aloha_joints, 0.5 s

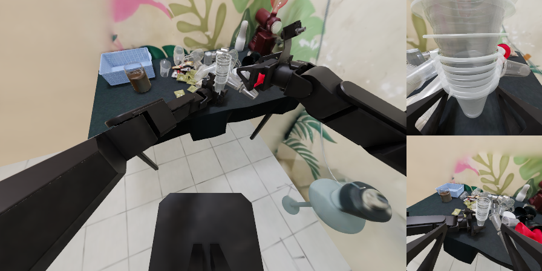R joints -45 48 54 -117 -60 -20 25, 602 -128 239, 79 57 -21, 59 -81 0, 99. L joints 51 -3 -66 38 45 -10 14, 764 -67 37, 72 -69 -9, -69 -72 -3, 87. Torso joints 133. Base. Camera 219 26 454, 51 -1 -86, 0 -100 1
[0.899, -0.059, -1.160, 0.658, 0.791, -0.176, 0.252, 0.87, -0.789, 0.846, 0.945, -2.044, -1.045, -0.357, 0.435, 0.99, 0.133, 0.000, 0.000, 0.000]

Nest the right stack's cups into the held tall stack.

[0.878, -0.094, -1.155, 0.771, 0.791, -0.131, 0.226, 0.88, -0.789, 0.846, 0.945, -2.044, -1.045, -0.357, 0.435, 0.99, 0.133, 0.000, 0.000, 0.000]
